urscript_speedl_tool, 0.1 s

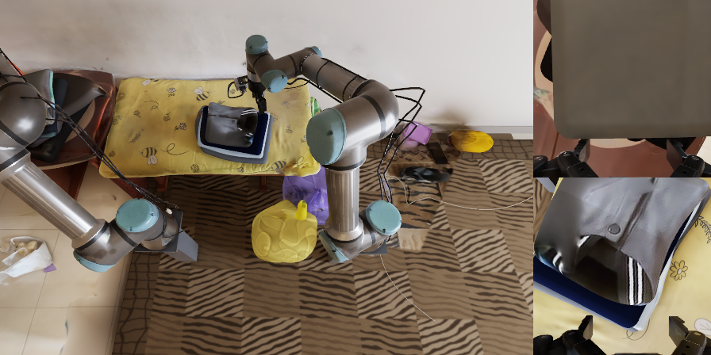R -35 964 793, -1 100 1, -30 -1 95, 88. L -1056 870 738, 0 100 2, 33 1 -94, 87. Camera 1168, 0 91 42, 100 0 0

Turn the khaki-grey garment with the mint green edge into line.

speedl(in_tool([0.000, 0.000, 0.000, 0.00, 0.00, 0.00]), a=5) # right
rq_move(1) # right
speedl(in_tool([0.011, -0.011, 0.000, 0.01, 0.01, 0.08]), a=5) # left
rq_move(1) # left
